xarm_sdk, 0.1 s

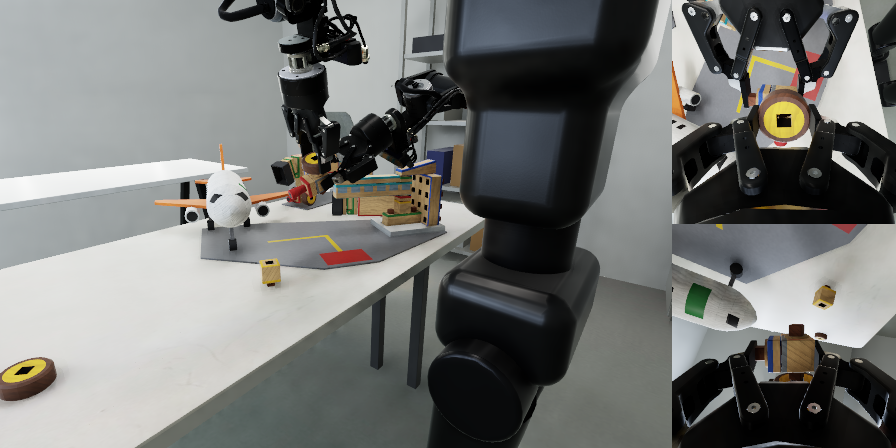R 350 71 170, 36 77 -53, -93 24 -27, 59. L 331 93 204, 18 -37 -91, -94 20 -27, 52. Camera -131 587 296, 62 -73 -29, -77 -64 0
right.set_servo_cartesian([350.1, 71.1, 170.3, -153.2, 53.2, -82.7])
right.set_gripper_position(572)
left.set_servo_cartesian([331.2, 93.3, 204.1, -163.6, -18.1, -107.5])
left.set_gripper_position(502)

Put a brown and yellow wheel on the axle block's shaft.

right.set_servo_cartesian([349.0, 75.1, 174.3, -152.8, 53.8, -82.5])
right.set_gripper_position(183)
left.set_servo_cartesian([330.5, 93.6, 203.3, -164.2, -17.8, -107.2])
left.set_gripper_position(112)
